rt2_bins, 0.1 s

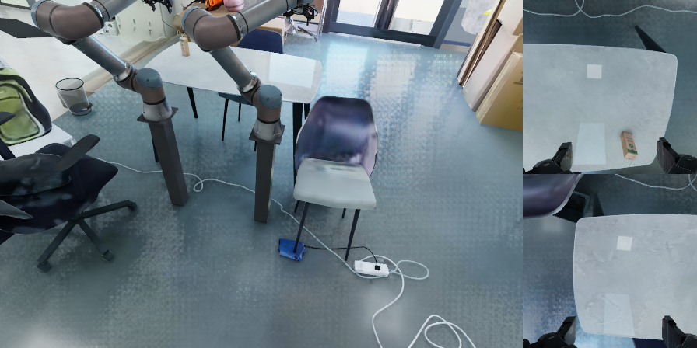R 372 -365 1161, 48 0 -88, -2 100 -1, 87. L 372 372 1144, 45 3 -89, 0 100 3, 88. Camera -1194 -504 1634, 70 13 -71, 22 -98 4

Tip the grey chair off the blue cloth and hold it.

0 128 119 122 130 130 124 2 128 128 128 128 128 128 0
